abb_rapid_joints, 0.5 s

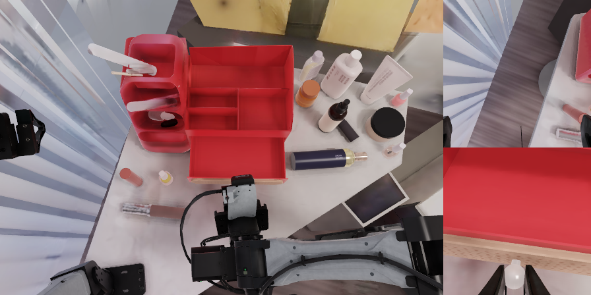R joints 86 97 62 -52 55 84, 157 -24 110, 81 -3 -58, 0 -100 4, 16. L joints 12 77 97 -83 6 12, 280 350 296, 46 -1 -89, -3 -100 0, 98. Camera 57 23 798, 28 -4 -96, -14 -99 0
T_ROB_R: MoveAbsJ [86.2,97.2,61.7,-51.9,54.6,83.8], vmax, fine, tool0;
T_ROB_R: g_MoveTo 15.8;
T_ROB_L: MoveAbsJ [12.0,77.5,97.3,-82.8,5.9,12.0], vmax, fine, tool0;
T_ROB_L: g_MoveTo 98.2;

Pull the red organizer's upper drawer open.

T_ROB_R: MoveAbsJ [91.0,99.8,64.7,-58.2,54.6,93.2], vmax, fine, tool0;
T_ROB_R: g_MoveTo 11.6;
